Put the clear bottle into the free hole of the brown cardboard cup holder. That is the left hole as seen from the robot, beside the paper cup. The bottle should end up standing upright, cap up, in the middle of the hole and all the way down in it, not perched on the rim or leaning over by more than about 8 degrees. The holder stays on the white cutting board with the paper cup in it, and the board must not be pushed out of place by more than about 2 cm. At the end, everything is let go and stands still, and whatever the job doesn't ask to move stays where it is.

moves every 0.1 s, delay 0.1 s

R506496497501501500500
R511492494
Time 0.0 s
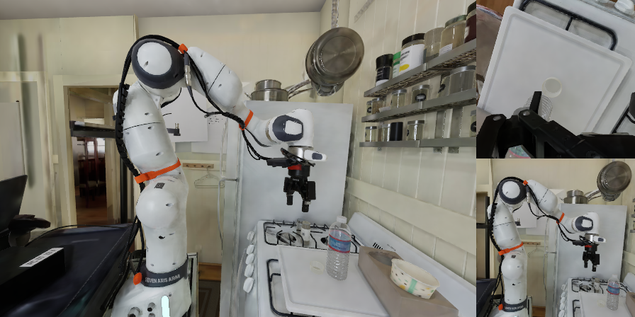C506 R553560395498599488473511596087e444459368

R529481484503504499500
R545472476505507499500
R560467468507509499500
R567468464507509501500
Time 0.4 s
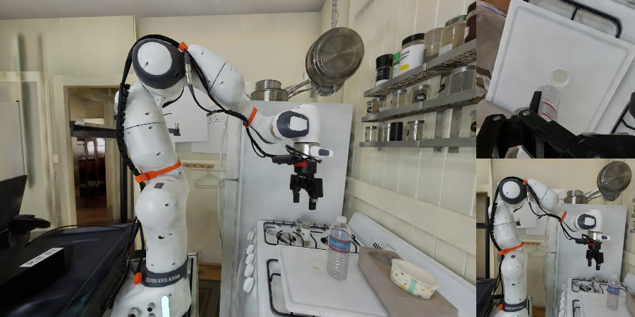C506 R558556393500600490477510597087e445459368

R563476468507507502500
R557483474507506503500
R543491483505504503500
R532495490504502503500
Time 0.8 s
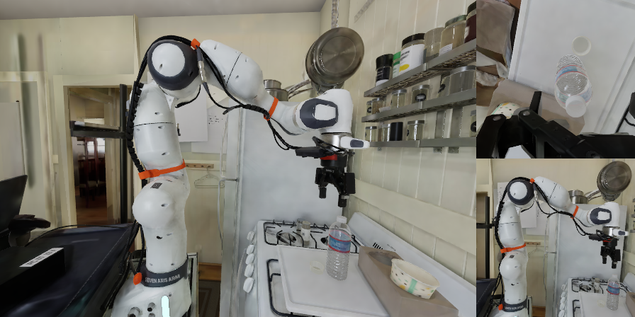C506 R577548381502600497487504599087e457459368

R519496496503501503500
R510496500502500503500
R504495501502499502500
R502495501502499502500
